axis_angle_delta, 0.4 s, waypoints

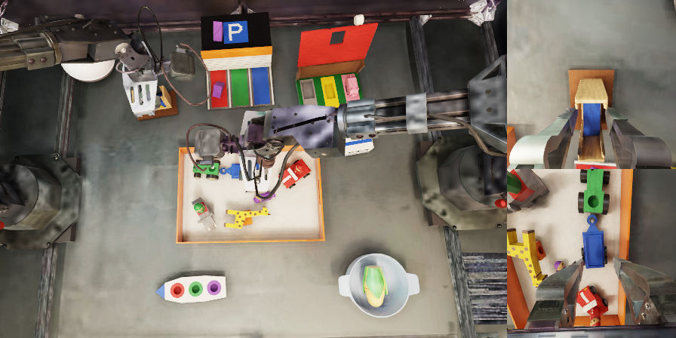R 53 0 60, 0 24 -97, 100 -3 -1, 41. L 220 212 41, 0 0 -100, 99 13 0, 33. Camera -108 -17 725, 22 1 -98, -4 -100 -2

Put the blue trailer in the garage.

right position: -0.5 1.1 0.6; rotation: 0.84 0.08 0.53 1.9; gripper: 4.2
left rotation: 0.21 -0.46 0.86 0.1; gripper: 3.3
